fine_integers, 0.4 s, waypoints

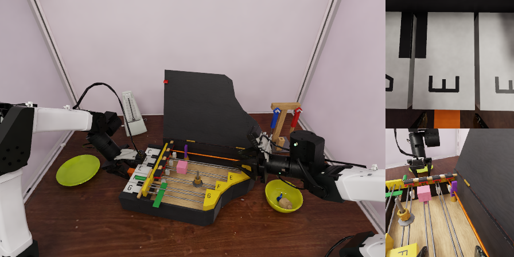R 265 -151 170, 46 85 -26, 88 -48 -1, 45. L 326 216 45, -12 -48 -87, -97 25 0, 47. Camera -163 -8 630, 78 -1 -62, -2 -100 -1
26516,-15073,16992,-18031,-10603,-13782,4500,32618,21646,4549,16549,-21296,4385,4728

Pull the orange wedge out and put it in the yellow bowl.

26513,-15063,17010,-18024,-10601,-13788,4544,32698,21690,4609,16575,-21342,4387,250
